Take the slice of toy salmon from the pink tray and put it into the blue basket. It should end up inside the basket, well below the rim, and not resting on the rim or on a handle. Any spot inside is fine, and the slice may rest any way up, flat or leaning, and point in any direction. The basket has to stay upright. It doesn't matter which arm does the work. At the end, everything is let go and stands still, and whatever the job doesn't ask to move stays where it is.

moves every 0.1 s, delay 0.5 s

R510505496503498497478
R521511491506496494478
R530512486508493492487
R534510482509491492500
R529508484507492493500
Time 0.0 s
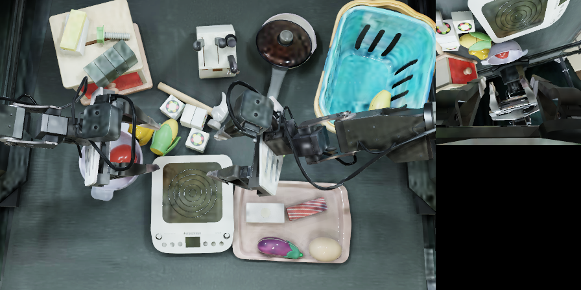C577 R499675286416554501483475405061 L477679290584554497502503600061

R530509485506491493500
R532510485505491492500
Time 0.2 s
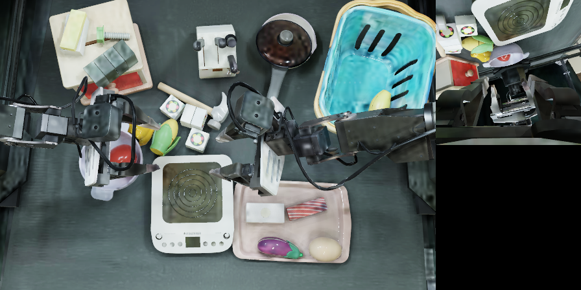C577 R502678286419558502482478404041 L477679290584554497502503600061

R530509485504492493500
R532510484504491492500
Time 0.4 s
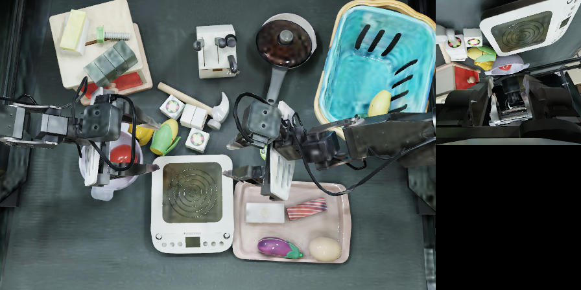C577 R507680284421562501485483403040 L477679290584554497502503600061

R534511484505489492500
R533511484504490492500
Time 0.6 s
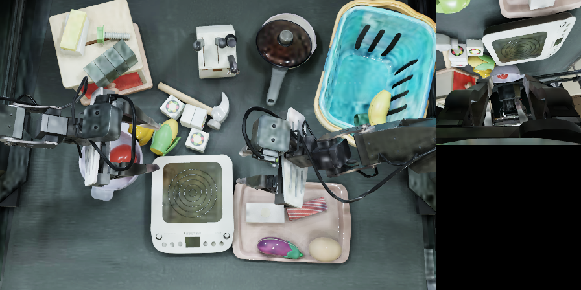C577 R512683282425566501489489401040 L477679290584554497502503600061

R534512484503489492500
R535512485503489492500
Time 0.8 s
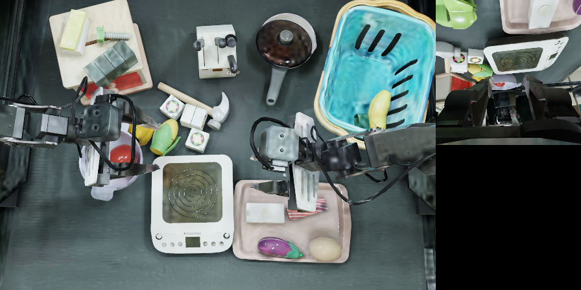C577 R519686280429571499495493400040 L477679290584554497502503600061

R532510486502490493500
R524507488502492495500
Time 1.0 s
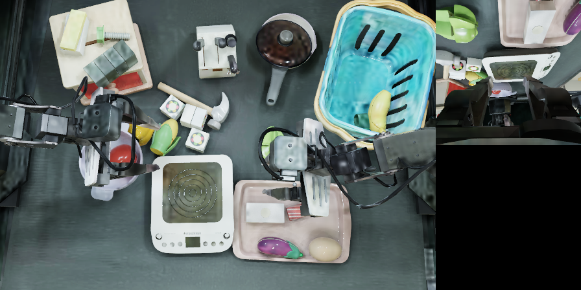C577 R523687278432574498499496400040 L477679290584554497502503600061

R519506490501493496500
R517505491501493496500
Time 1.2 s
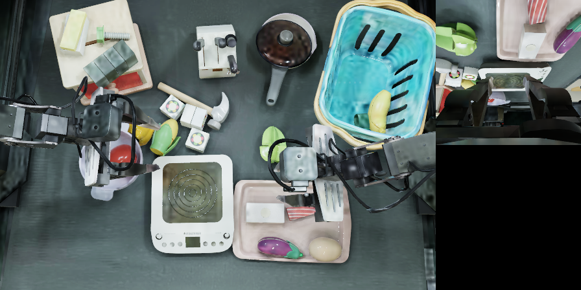C577 R529690276437577496505499400040 L477679290584554497502503600061

R516504492501494497500
R513503492501494498500
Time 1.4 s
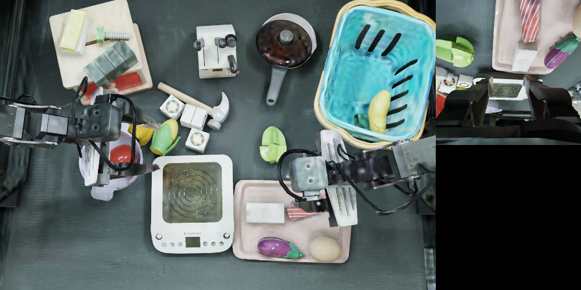C577 R536693273442581493513501401040 L477679290584554497502503600061

R511503493500495498500
R509502494500496498500
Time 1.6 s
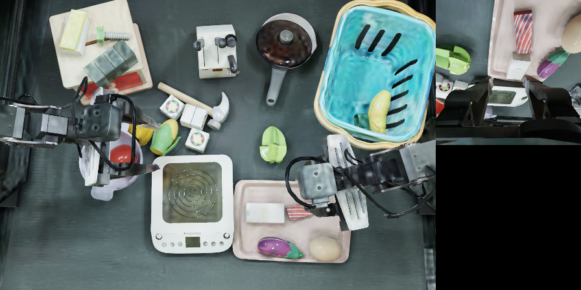C577 R539694272445583492517501401040 L477679290584554497502503600061

R509502495500496498500
R509502494500496498500
